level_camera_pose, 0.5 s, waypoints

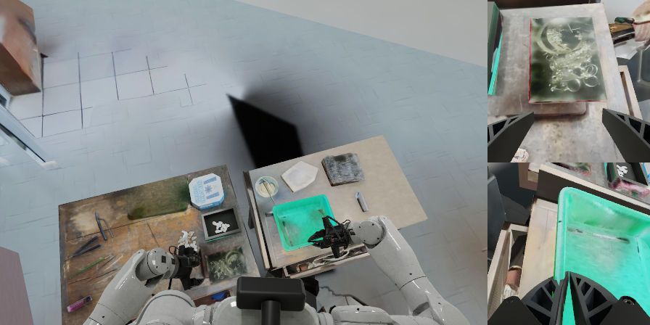R 286 1177 311, -66 75 4, -29 -30 91, 2. L -140 1184 206, 49 87 11, 23 0 -97, 79. Camera 1241, 2 88 48, 100 -2 0
R571794328434575504471470591002 L465796302549587511523500403079

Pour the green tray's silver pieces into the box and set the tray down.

R572798328434575505471469591000 L465796302549587511523500403078
